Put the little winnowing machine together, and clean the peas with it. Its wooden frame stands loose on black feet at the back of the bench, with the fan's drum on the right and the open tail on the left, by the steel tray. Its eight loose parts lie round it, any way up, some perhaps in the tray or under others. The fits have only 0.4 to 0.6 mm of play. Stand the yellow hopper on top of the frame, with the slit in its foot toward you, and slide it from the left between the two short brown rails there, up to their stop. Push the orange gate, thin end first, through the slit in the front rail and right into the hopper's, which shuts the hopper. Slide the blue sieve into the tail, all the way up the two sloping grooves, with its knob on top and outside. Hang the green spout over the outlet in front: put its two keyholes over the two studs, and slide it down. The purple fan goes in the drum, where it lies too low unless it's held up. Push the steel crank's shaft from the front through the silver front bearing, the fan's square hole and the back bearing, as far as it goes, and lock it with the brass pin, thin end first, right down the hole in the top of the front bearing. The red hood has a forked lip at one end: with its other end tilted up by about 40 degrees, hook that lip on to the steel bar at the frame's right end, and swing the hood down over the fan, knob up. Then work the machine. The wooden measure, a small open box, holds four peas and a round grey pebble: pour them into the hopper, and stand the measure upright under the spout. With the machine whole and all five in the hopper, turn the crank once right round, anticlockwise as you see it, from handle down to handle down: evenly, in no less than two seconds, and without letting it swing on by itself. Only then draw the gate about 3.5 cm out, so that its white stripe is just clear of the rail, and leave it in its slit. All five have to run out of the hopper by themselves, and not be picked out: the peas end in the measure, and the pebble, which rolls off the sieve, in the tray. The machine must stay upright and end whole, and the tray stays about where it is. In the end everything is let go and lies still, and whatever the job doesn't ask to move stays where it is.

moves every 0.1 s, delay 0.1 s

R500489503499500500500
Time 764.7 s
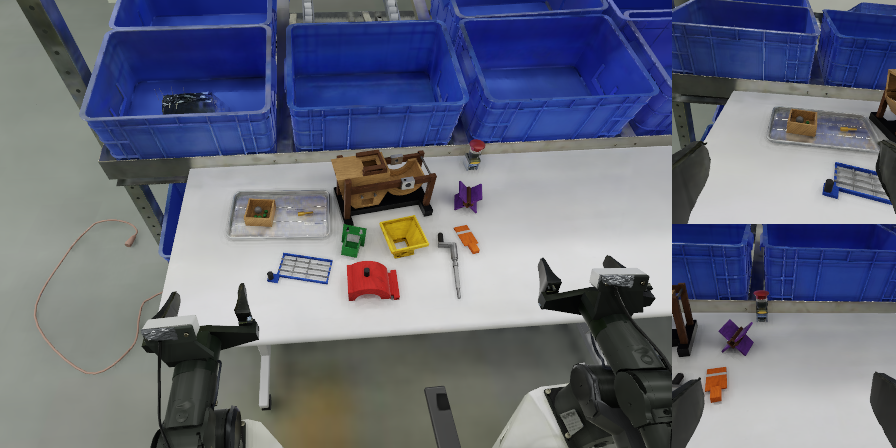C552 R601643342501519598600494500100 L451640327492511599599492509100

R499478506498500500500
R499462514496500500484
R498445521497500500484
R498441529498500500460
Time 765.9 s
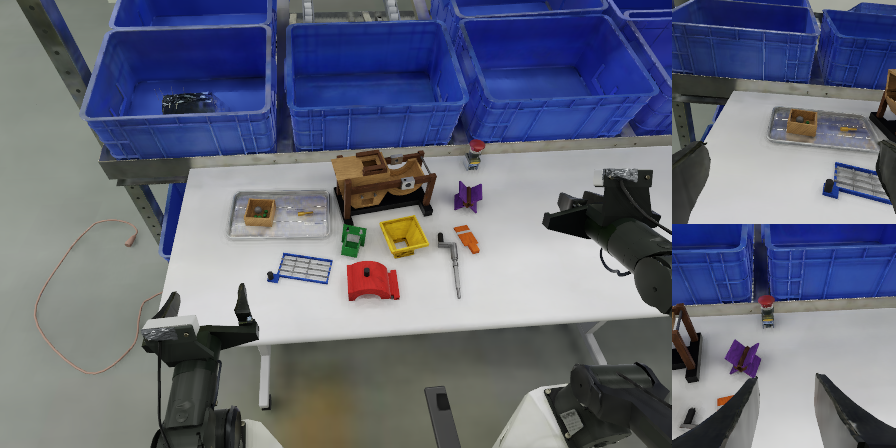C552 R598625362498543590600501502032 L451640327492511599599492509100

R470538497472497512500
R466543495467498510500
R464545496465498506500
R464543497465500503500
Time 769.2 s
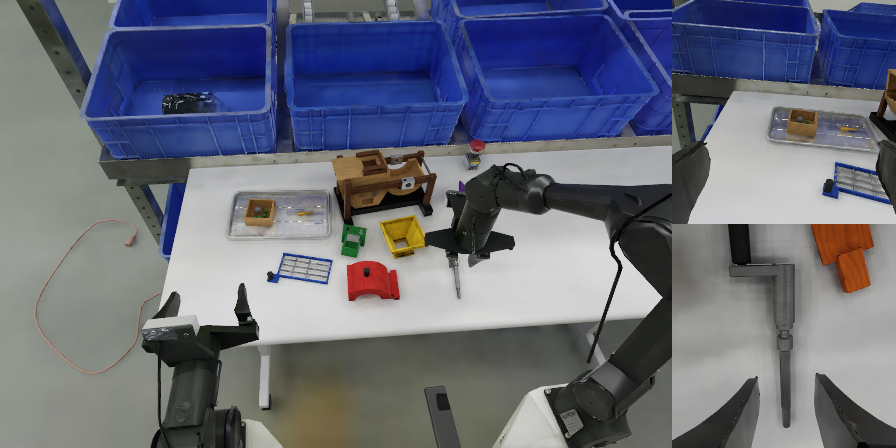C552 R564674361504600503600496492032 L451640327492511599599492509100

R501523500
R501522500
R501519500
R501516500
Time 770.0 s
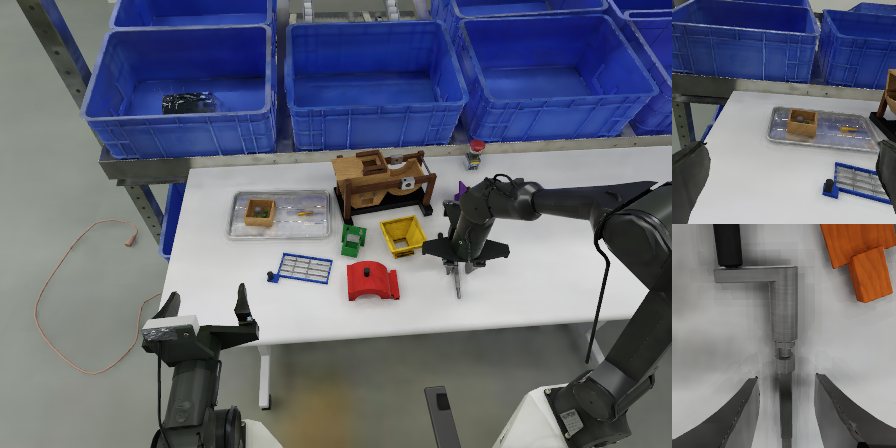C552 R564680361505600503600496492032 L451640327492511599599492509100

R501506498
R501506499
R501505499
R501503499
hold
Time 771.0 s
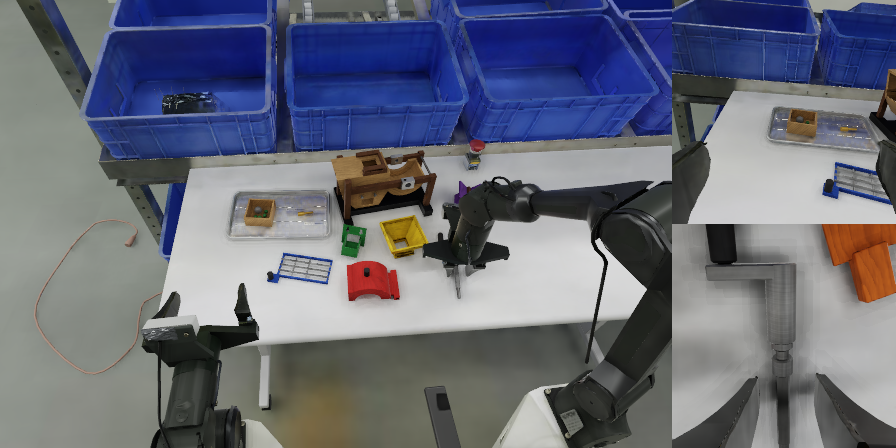C552 R565682361505600502600495492026 L451641327492511599599492509100

R500500500500500500481 L501459515497501500479
R499500501500500501493 L501437521499500500479
R499500501500500501493 L500428530501500500460
R500500500500500500493 L500428537501500499460
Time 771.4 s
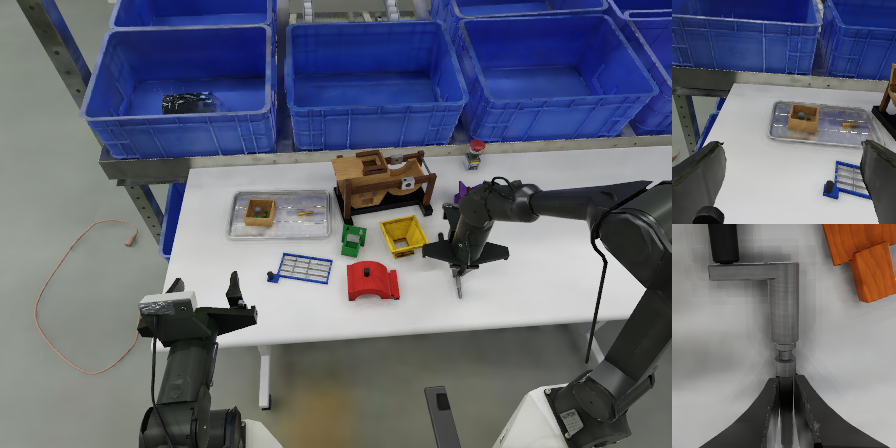C552 R565682361505600502600495493008 L451634331492520598599494510074

R500490500 L499438539501500501465
R500480500 L499443539502500503484
R496474506508489501493 L504454532503504512495
R492469512516479503493 L510461526504508519500
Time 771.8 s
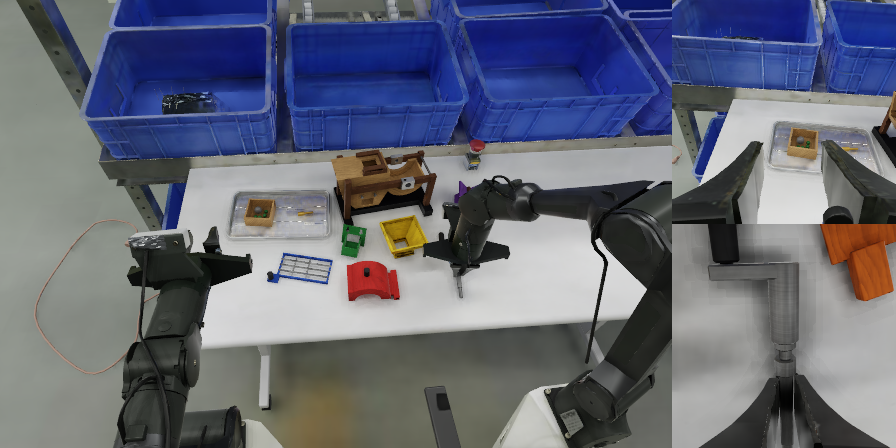C552 R565681361506600502600495493008 L450620342492526596599496510034

R486465515524467504493 L521470519506514529500
R482464517530459504493 L529476514507519535500
R480463514532457503493 L536482510508523538500
R478463512532458503493 L540487506508524539500
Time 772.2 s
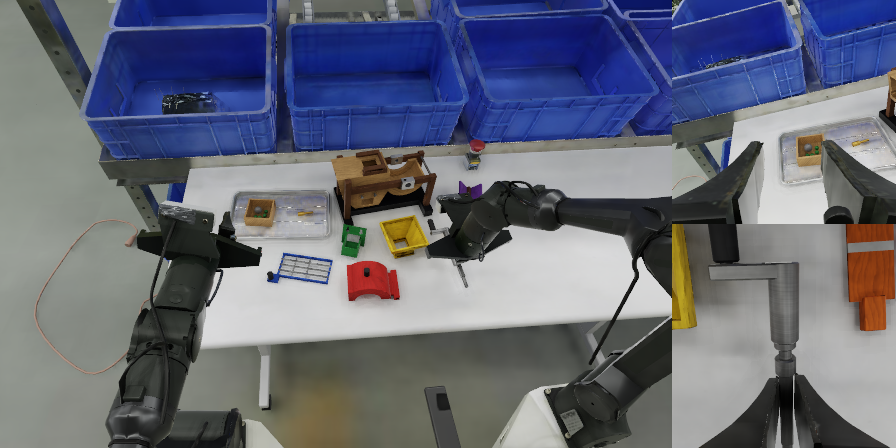C552 R562672363498597524597496526008 L456618348499526597596526494034

R477464510531459502493 L541492503509525539500
R475465509531459501493 L542494502509525538500
R473468508532458499493 L542494502511526538500
R472469508533458499493 L542494501511526537500
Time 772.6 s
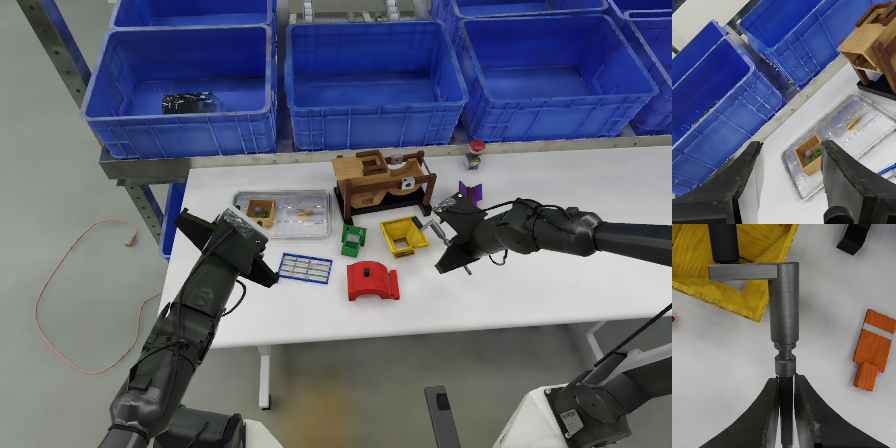C552 R558665363482588545576484563008 L468622349516527595571564470034

R470471507533459498493 L542495501513526536500
R469471507534459498493 L542496500513526535500
R469471507534461498493 L542496500514527534500
R469470507534461498493 L542497500514527534500
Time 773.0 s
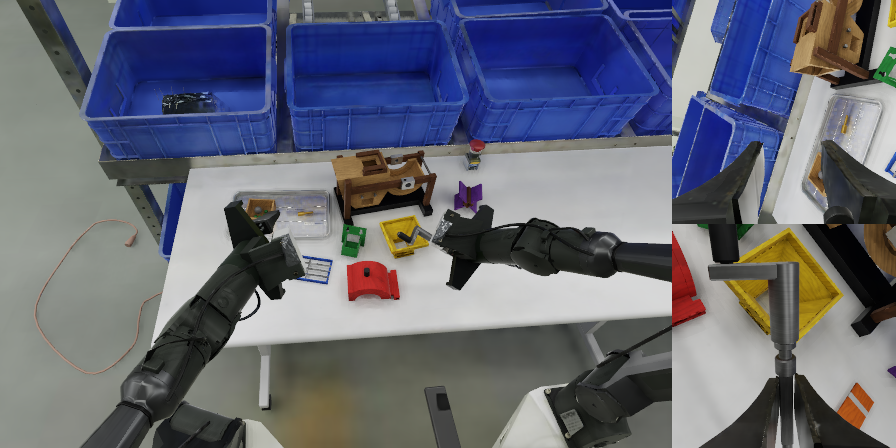C552 R553661363465576555540458582008 L481626349532530590527588461034

R468469505534461499493 L542497500515527533500
R467468501534461500493 L542496501516527532500
R468469499535462500493 L541494502517527530500
R469470499534464501493 L540493503518527529500
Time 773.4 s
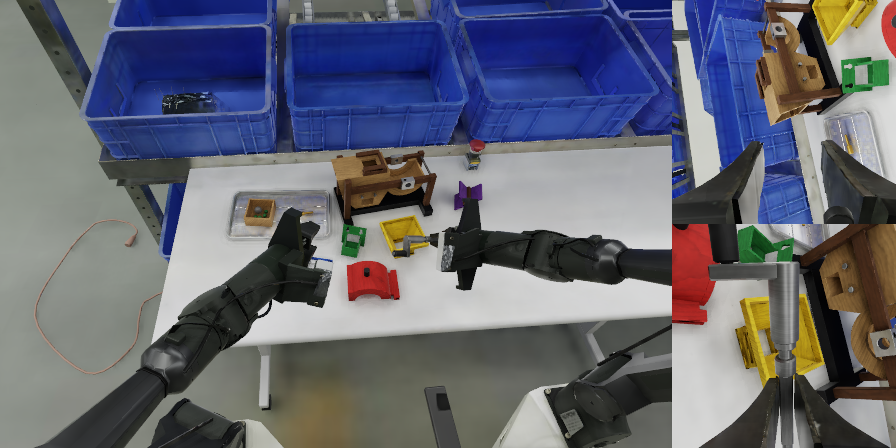C552 R547657364446561559501431572008 L494633348547538579477592469034

R473471501532468503493 L540494503519528528500
R477470502529472505493 L539494503519528528500
R482472504524479506493 L538494504520528526500
R486475506519485507493 L537494505520528525500
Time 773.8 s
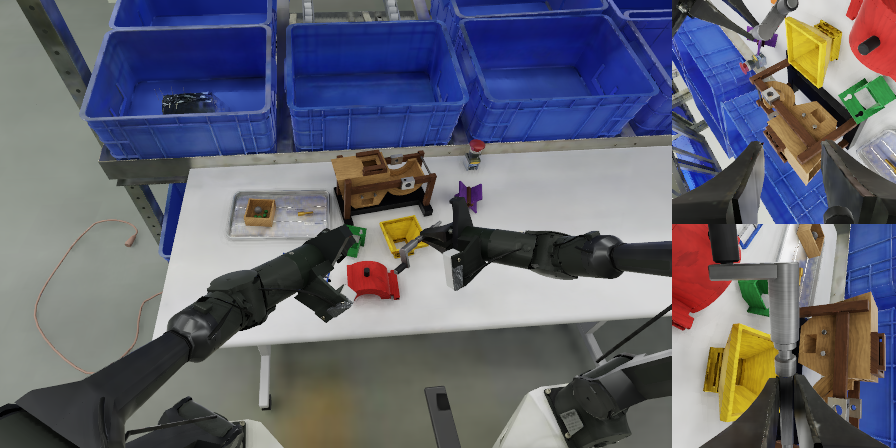C552 R542654364430548553475414545008 L507639347560546566440580498034

R489477508513490509493 L535493507520526522500
R490477510510494510493 L533492509519523519500
R490476508507496510493 L529488516516514511500
R490476507505497510493 L525484522513506504500
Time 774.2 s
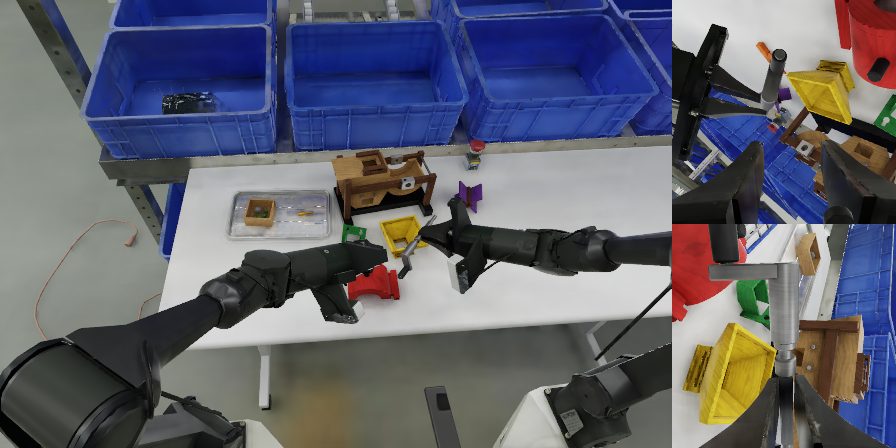C552 R542654365425544550469410532008 L519644345567554550427560533034

R490476506504498511493 L519484523509500500500
R490477505503499511493 L515485521505497498500
R490477504503499511493 L508482517504495497500
R491477504503499511493 L503478515504494496500
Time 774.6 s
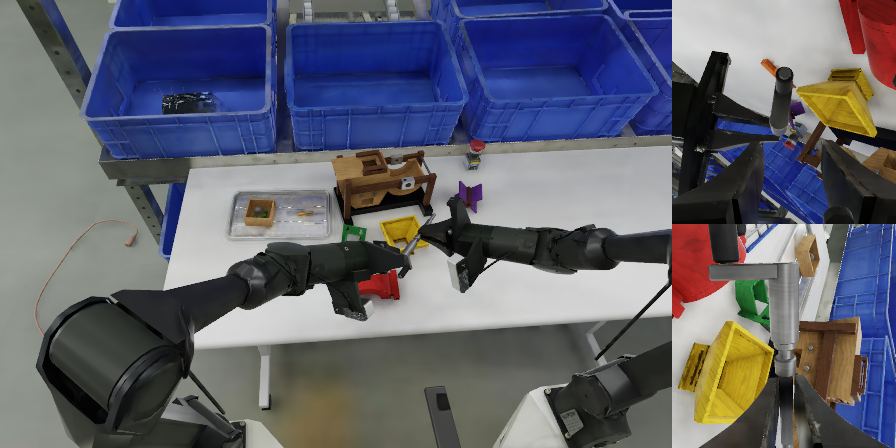C552 R541654365424543549469410530008 L525648348569556546427555542034

R492479504503499510493 L501475514505494496500
R494484503502500508493 L500474514505494496500
R496490501501500505493 L500473513505494496500
R498494500500500503493 L500473513505494496500
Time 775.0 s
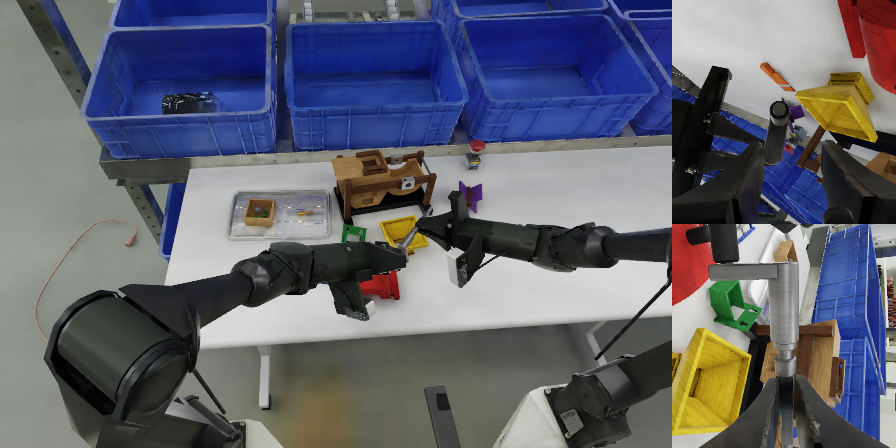C552 R540649366421536550475407528008 L526649348569557546427554542034

R499497499 L499477511504494496500
R499499499 L499484507503496497500
L499491504501497498500
L499496501
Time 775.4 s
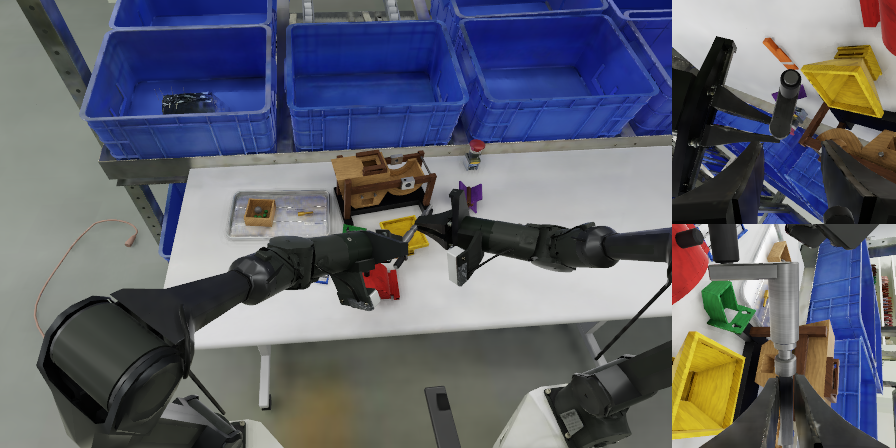C552 R539648367421535550477407528008 L526643351568553551427556540034

hold
hold
hold
hold
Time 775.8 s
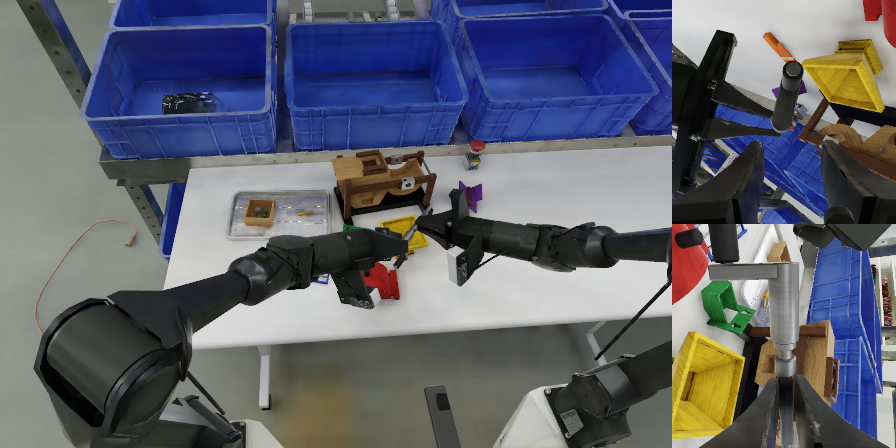C552 R539648367421535550477407528008 L526643352568552552427556540034

L503501498500501500500
L506500496499502499500
L508502499
L509504503
L512507506
L514510509
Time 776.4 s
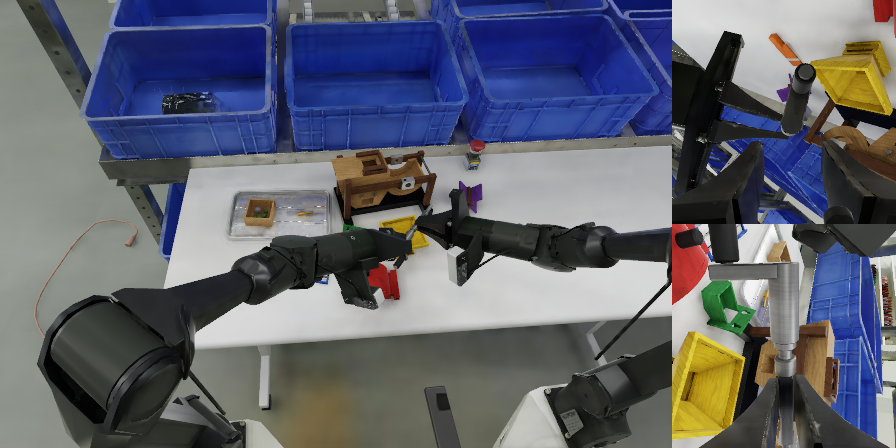C552 R539648367421535550477407528008 L528643352569552551428556540034

L513511509
L512510509
L509508507
L508506505
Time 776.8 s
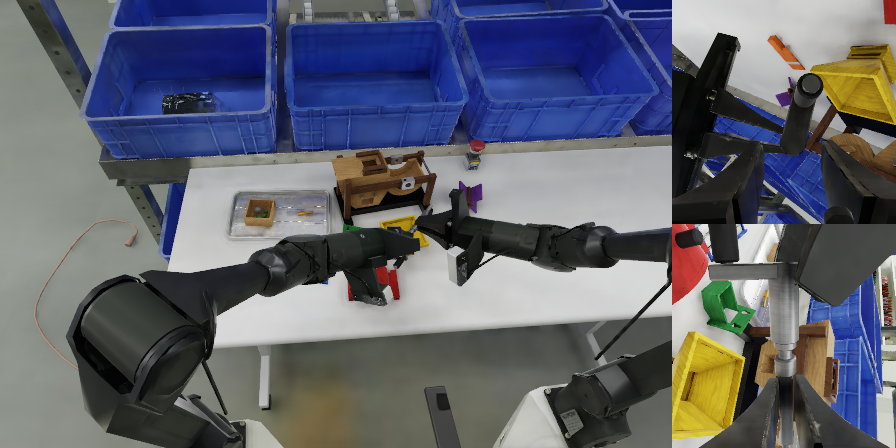C552 R539648367421535550477407528008 L532646354569552551428557540034

L506503502
L504502501
L503500500
L503500500
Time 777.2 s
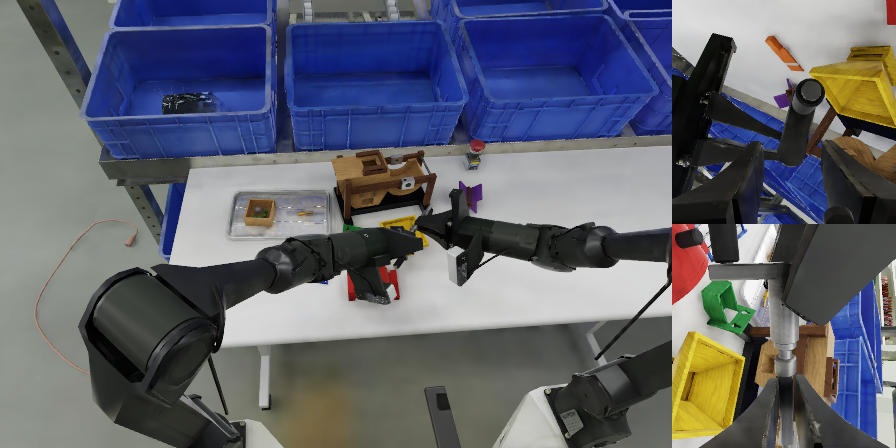C552 R539648367421535550477407528008 L533647355568553551427556539034

L502500500
L502500499
L502500499
L502500499
L502500499
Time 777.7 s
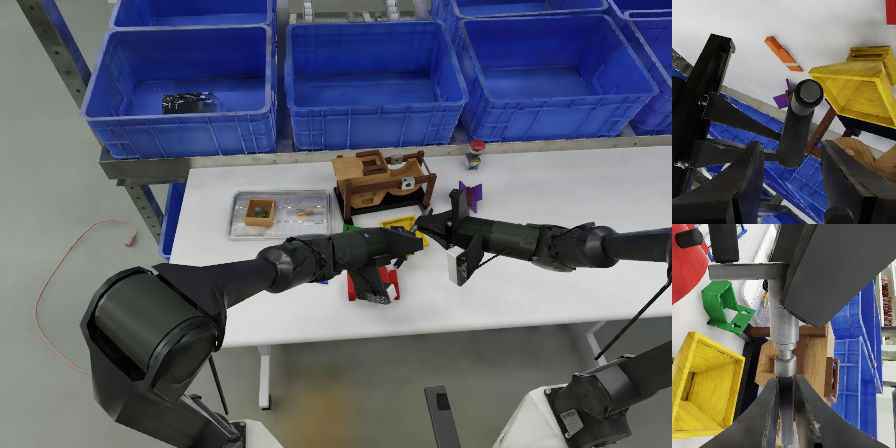C552 R539648367421535550477407528008 L533647355568553551427556539034

L502499499
hold
hold
hold
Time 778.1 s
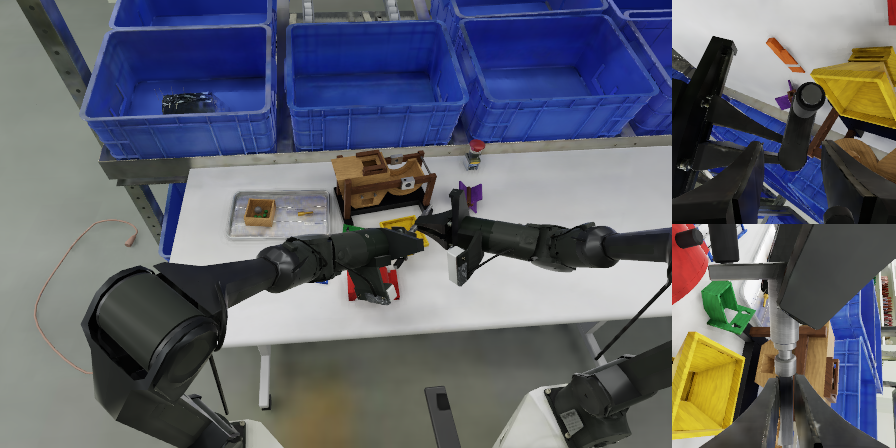C552 R539648367421535550477407528008 L533647355569552550428556540034

L500499500501500499473
L500500500501500499473
L500500500500500500486
L500500499500500500492
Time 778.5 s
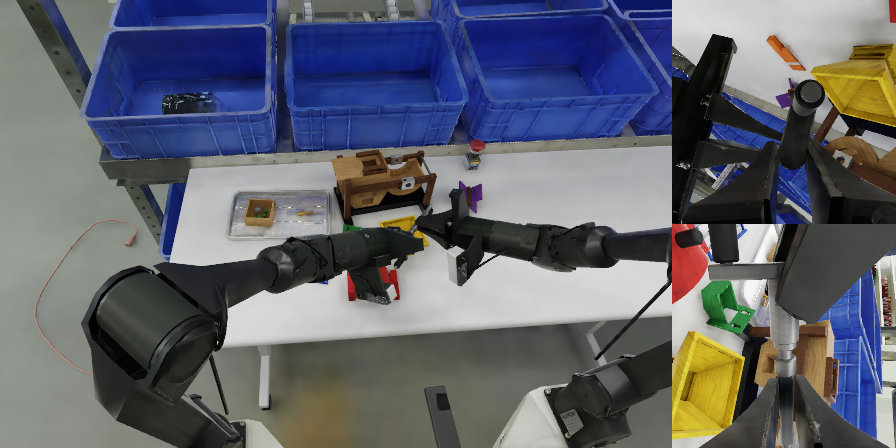C552 R539648367421535550477407528008 L533647356569552551428556541016

L500500499499500500492
L500500499500500500492
hold
hold
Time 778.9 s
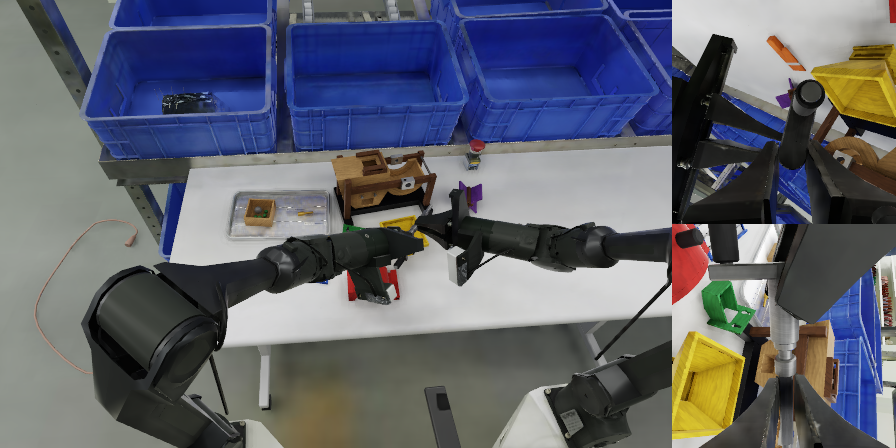C552 R539648367421535550477407528008 L533647356569552551428556541016

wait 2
R500500500500500500514
R500500500500500500511
R500500500500500500509
hold
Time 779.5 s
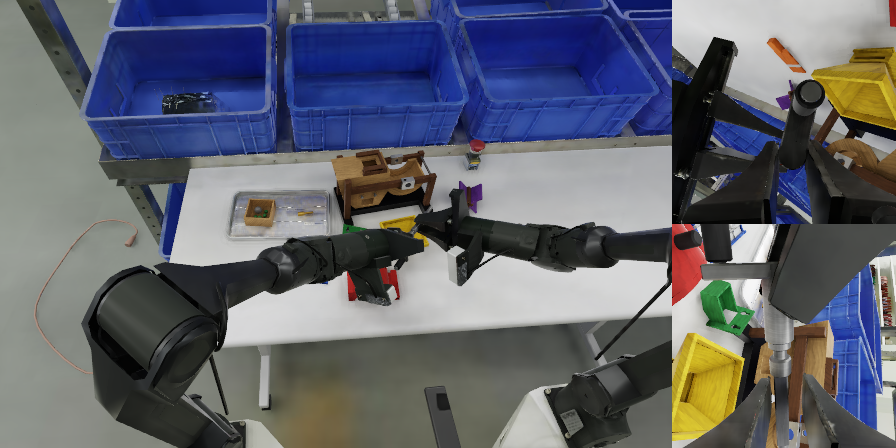C552 R539648366420534550477407528018 L533647355569552551428556540016

hold
hold
R509497495
R518494489
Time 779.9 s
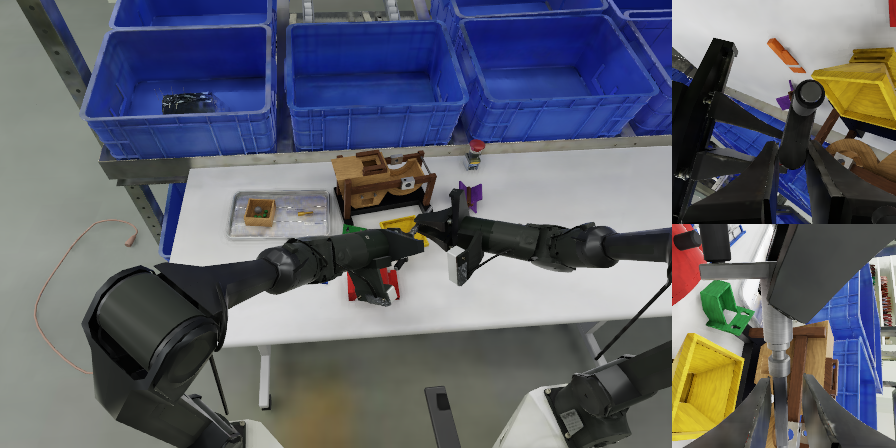C552 R539648366420534550478407528018 L533647355569552551428556541016

R526496488494503502500
R528498488488507505500
R528506495477514512505
R529512501468520516505
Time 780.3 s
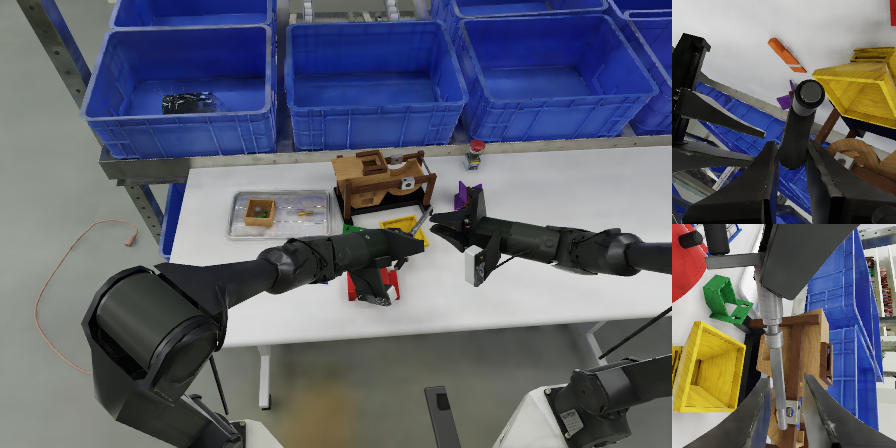C552 R546645364421534552483408535019 L533647355569552551428556541016

R530516506465524519507
R531518508465526519505
R532520511466526519500
R532521513466527519500
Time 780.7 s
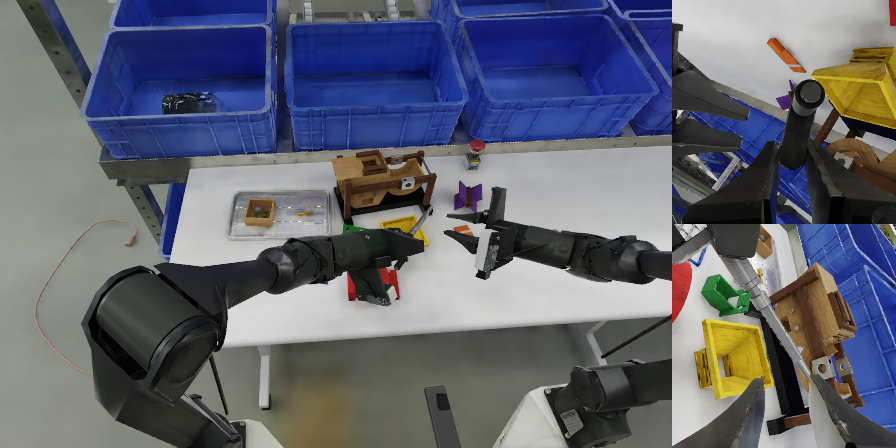C552 R554647365427537558513425565026 L533647355569552551428556541016

R531520516467527521500
R530522517467527521500
R529523520467528522500
R529522522468528523500
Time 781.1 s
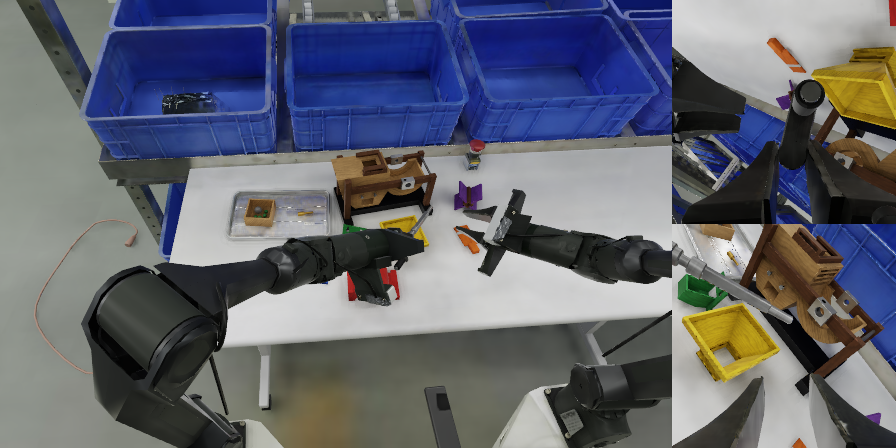C552 R562650370435541563547456577026 L533647355569552551428556541016

R528520524469528524500
R528519525470528524500
R528519525471528524500
R528519525472528525500
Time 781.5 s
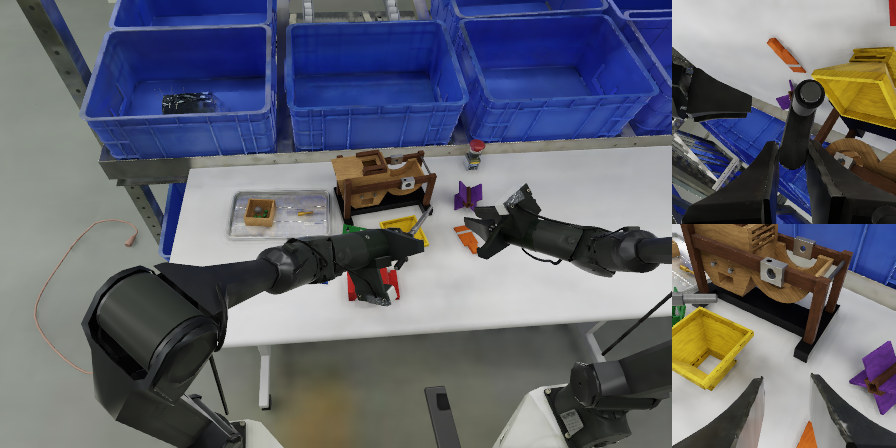C552 R568655377442546567575497566026 L533647355569552551428556541016

R528519526473528525500
R528519527473528525500
R528519529474529526500
R528520531475529526500
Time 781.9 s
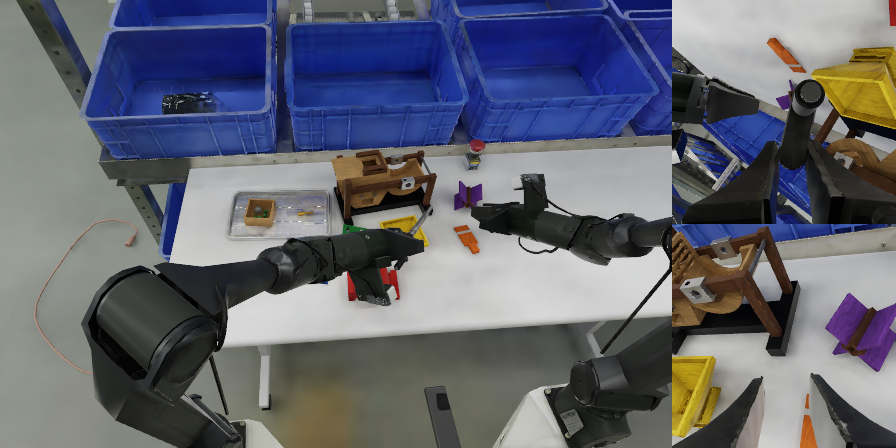C552 R575659386448550570585537537026 L533647355569552551428556541016

R527520533478526523500
R526519536481524521500
R523517532486520516500
R520514528489516512500
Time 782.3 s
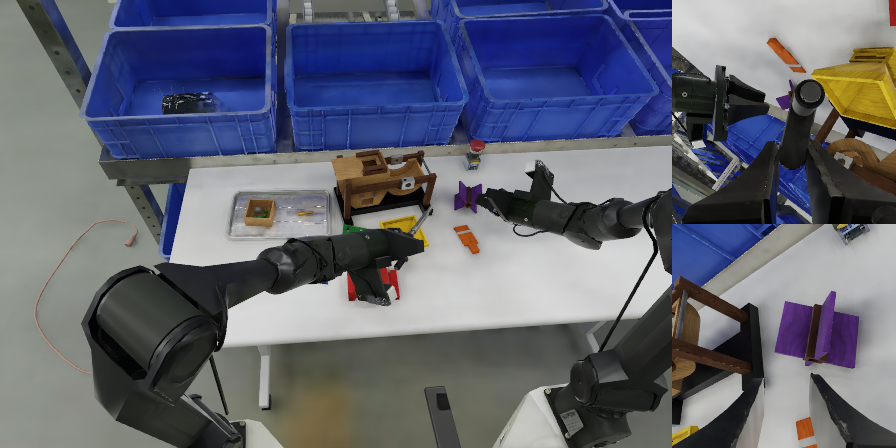C552 R581664397454553571576565502026 L533647355569552551428556541016

R517510520493511507500
R515507516495508503500
R512505508498505500500
R510503504499503498500
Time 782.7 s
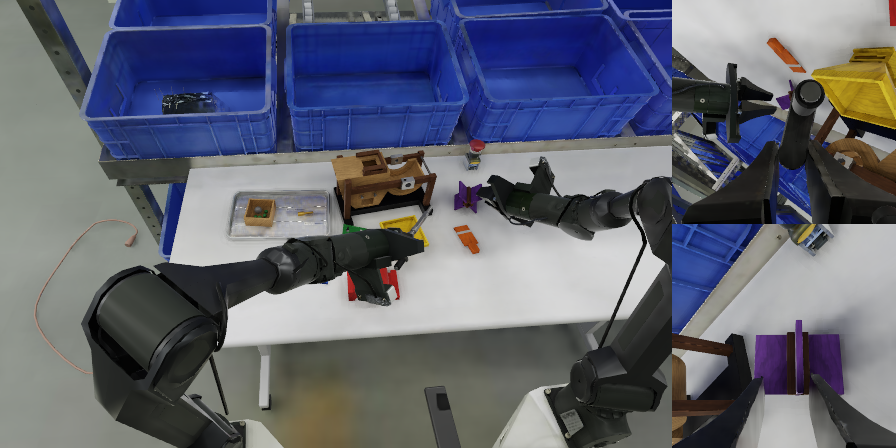C552 R584667403456553572568572487026 L533647355569552551428556541016

R509501501500501497500
R508500501500501497500
R508499501500501497500
R507500500500501496500
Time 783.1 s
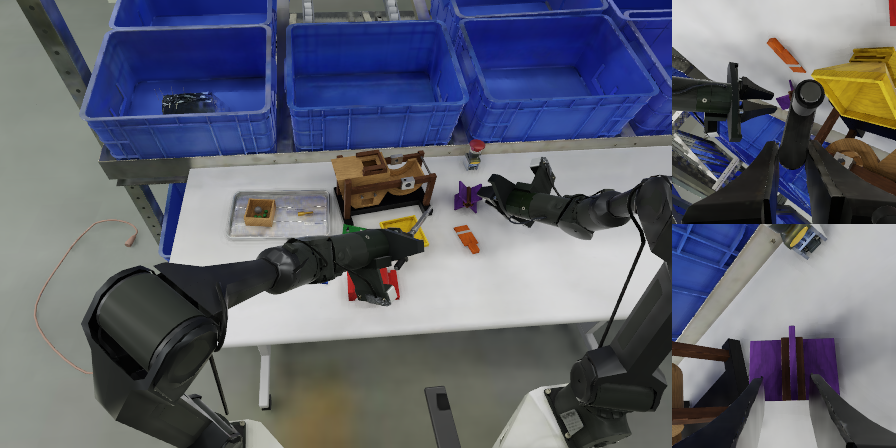C552 R585668404457554573567573486026 L533647355569552551428556541016

R506500499500500496500
R504500499500500497500
R502498500
R500497500
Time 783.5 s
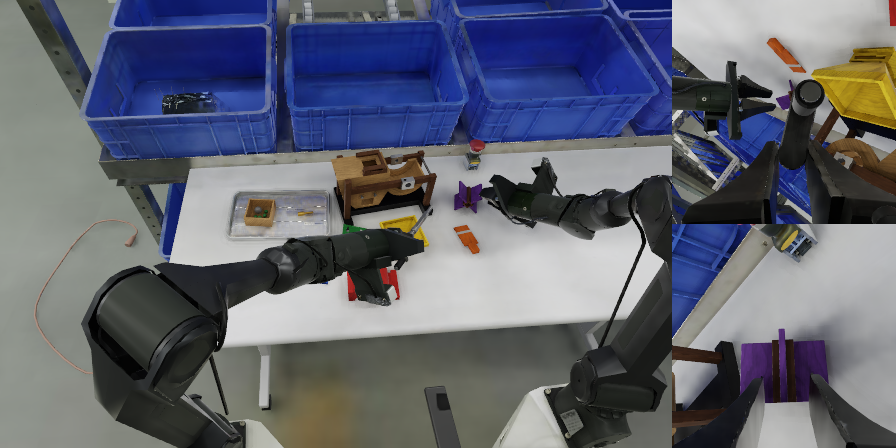C552 R586669404459555572568572484026 L533647355569552551428556541016

R500497500
R500498500
hold
hold
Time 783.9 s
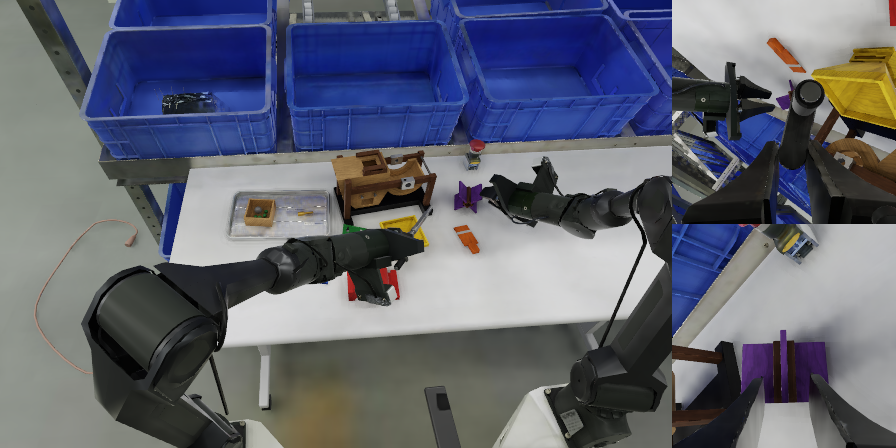C552 R587668404459555573569571485026 L533647355569552551428556541016

hold
R498502504501500500500
R496504508
R494507512502500500500
R491511514
